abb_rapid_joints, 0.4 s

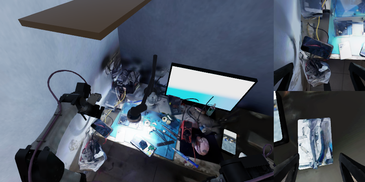R joints -83 79 29 -9 -23 -31, 102 -593 69, 45 -43 -78, -71 -71 -2, 64. L joints -4 86 83 -63 5 11, 343 275 240, 39 -11 -91, -26 -96 0, 90. Camera -95 20 879, 69 2 -72, 2 -100 -1
T_ROB_R: MoveAbsJ [-83.2,79.1,29.3,-8.5,-23.4,-31.0], vmax, fine, tool0;
T_ROB_R: g_MoveTo 63.7;
T_ROB_L: MoveAbsJ [-3.7,85.7,82.6,-63.3,4.6,10.8], vmax, fine, tool0;
T_ROB_L: g_MoveTo 89.6;

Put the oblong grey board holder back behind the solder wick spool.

T_ROB_R: MoveAbsJ [-83.2,79.1,28.1,-6.5,-25.9,-32.6], vmax, fine, tool0;
T_ROB_R: g_MoveTo 62.8;
